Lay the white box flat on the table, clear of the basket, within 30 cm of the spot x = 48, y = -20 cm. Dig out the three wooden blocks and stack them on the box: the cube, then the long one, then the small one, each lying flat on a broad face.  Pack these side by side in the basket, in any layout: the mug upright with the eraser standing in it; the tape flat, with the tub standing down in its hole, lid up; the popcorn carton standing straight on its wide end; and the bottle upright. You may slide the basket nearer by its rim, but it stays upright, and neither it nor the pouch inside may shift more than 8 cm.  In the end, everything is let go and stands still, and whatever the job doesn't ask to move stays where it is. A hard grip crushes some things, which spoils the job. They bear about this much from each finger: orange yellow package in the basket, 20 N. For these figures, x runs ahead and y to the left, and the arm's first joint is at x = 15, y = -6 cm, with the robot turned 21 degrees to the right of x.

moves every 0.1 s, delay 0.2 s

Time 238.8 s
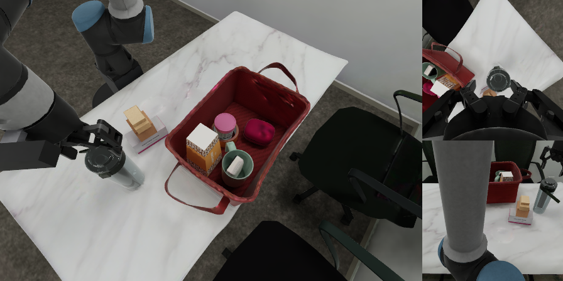C563 R437592292501600500401501489085

R495506505499496501500
R498502503
hold
hold
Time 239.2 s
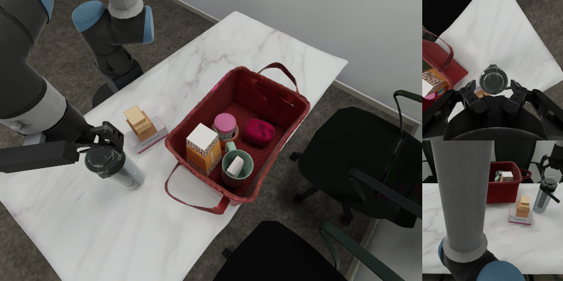C563 R435595293500600500401500484085

R500498501
R500498500
hold
hold
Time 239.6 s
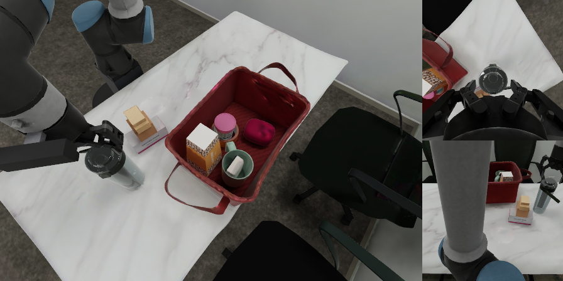C563 R435595293500600499401500483085

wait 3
R500512500
R499533501
R499544502
R499540502
R499530502
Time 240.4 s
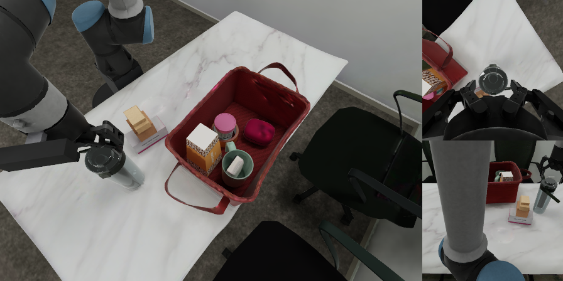C563 R435600293500600499401500484085

R500519501
R500511501
R500507500
R500503500
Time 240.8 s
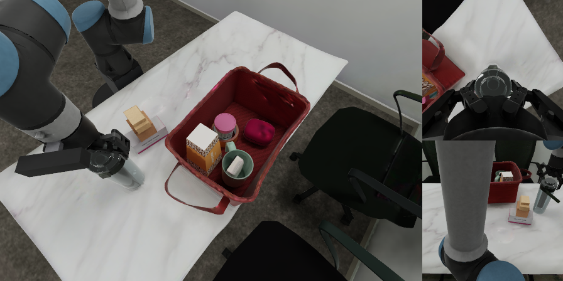C563 R435605294500600499401500484085

hold
R500498500
R500497500
R500497500
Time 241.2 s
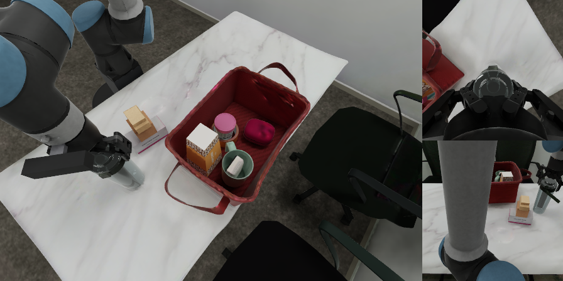C563 R435607294500600499401500484085

R500497500
R500497499
R500497499
R500497499
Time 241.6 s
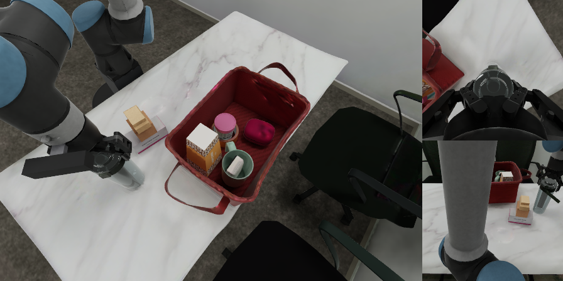C563 R435607294500600500401500484085

R500497499
hold
hold
hold
